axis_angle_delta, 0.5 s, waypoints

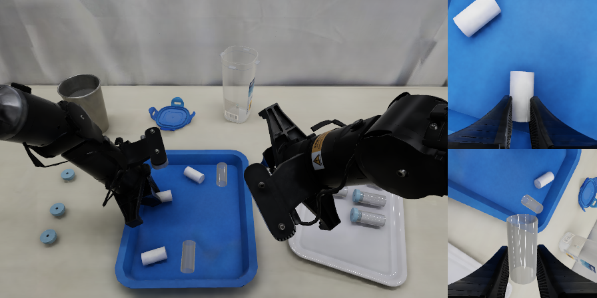R 292 -84 165, 50 33 -80, 65 47 59, 22. L 342 117 29, 16 -36 -92, -96 -28 -6, 14. Camera 19 -16 506, 68 0 -73, 1 -100 1

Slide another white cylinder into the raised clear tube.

right gripper: 0.0
left position: -7.7 -7.9 10.5; rotation: -0.45 0.77 0.44 35.3; gripper: 1.1
